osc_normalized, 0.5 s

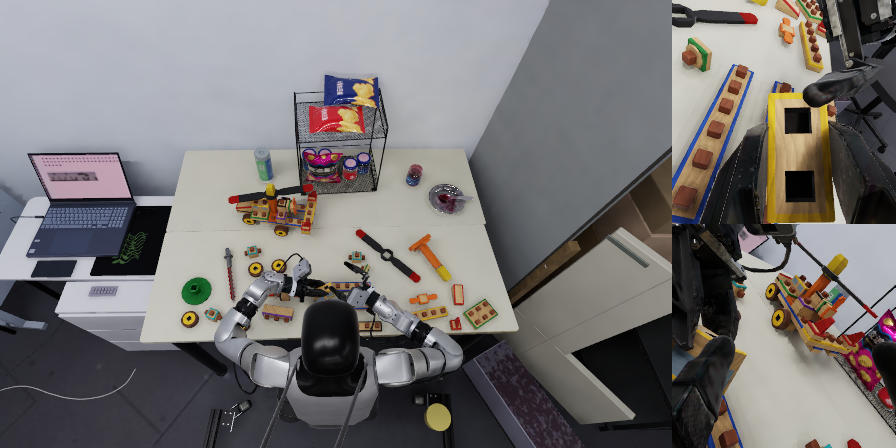R 284 -28 152, 62 78 -5, 65 -47 60, 76. L 262 23 113, 0 -95 -33, -91 -14 40, 31. Camera -157 8 1169, 53 -2 -85, -1 -100 2

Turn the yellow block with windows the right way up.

[0.004, -0.005, 0.008, 0.000, -0.011, -0.019, -0.86, 0.156, 0.002, 0.070, -0.421, 0.302, 0.223, 1.00]
